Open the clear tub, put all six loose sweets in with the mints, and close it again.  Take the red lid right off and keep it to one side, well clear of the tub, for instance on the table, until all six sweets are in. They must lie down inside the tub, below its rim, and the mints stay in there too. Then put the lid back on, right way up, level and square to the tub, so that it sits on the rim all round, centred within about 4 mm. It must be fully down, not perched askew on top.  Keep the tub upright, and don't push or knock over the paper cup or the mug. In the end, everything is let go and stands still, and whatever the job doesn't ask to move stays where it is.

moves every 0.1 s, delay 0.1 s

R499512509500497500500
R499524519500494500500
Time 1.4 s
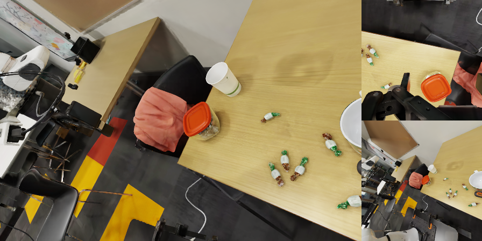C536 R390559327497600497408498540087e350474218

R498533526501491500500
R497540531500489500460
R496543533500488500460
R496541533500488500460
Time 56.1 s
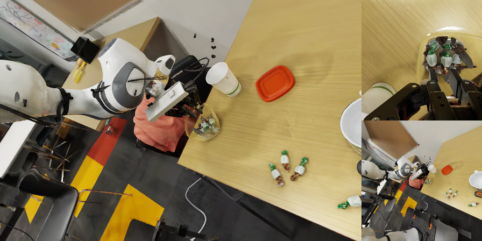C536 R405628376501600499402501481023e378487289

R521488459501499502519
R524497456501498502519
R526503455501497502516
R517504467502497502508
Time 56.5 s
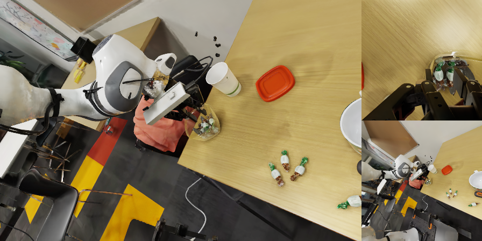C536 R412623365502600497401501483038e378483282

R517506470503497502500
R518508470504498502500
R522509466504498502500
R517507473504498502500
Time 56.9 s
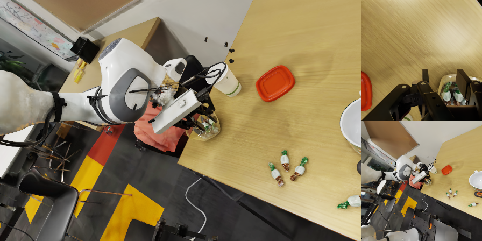C536 R418625355501600496402500482042e379481279

R519508472504498501500
R520508471504498501500
R523510467504498501500
R518508474504498501500
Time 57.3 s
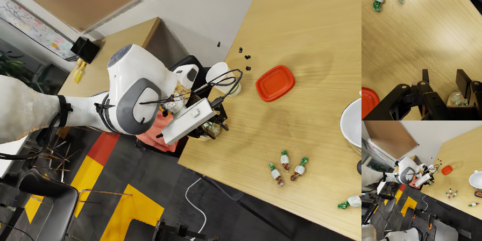C536 R425628346501600496402500482042e382481277

R520509473504498501500
R520510472504497501500
R524512467504497501500
R519510474504498500500
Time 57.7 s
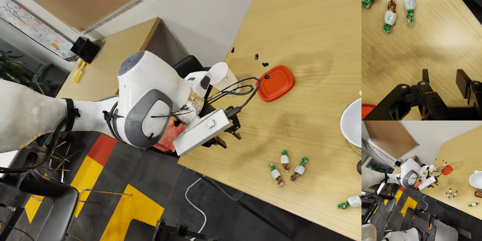C536 R432630338500600497402499482042e384481275

R520512473504498500500
R521514473503498500500
R523516472503498500500
R520515477503498500500
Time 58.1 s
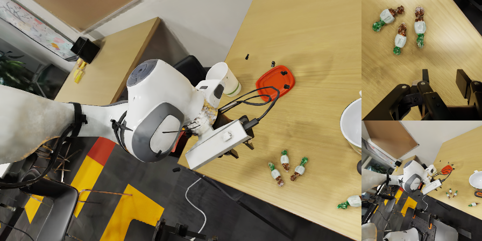C536 R438633329500600497402499482042e386481273

R518517480503498500500
R515518485503498500500
R513518487504498500500
R512518489504498500500
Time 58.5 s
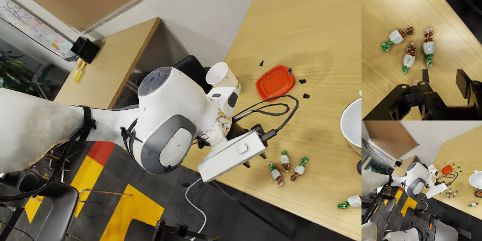C536 R443636322500600497402499482042e389482272

R510516491503498500500
R508514493503498500500
R507513495503498500500
R508512496503498500500
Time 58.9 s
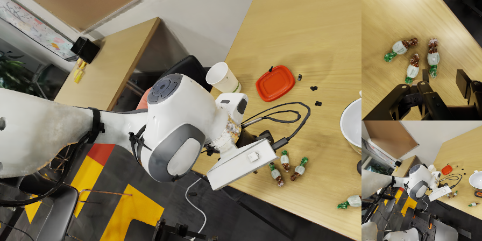C536 R445639318499600497402499482042e392483273

R508512495503498500500
R509512496503498499500
R507510498503498499500
R506509500503499499500
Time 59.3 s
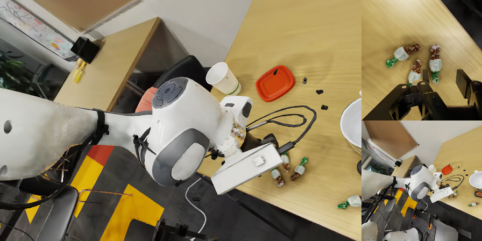C536 R446640316499600497402499482042e393484273

R505508501503498500500
R505507501503498500500
R505506501503498500500
R504506502503499500500
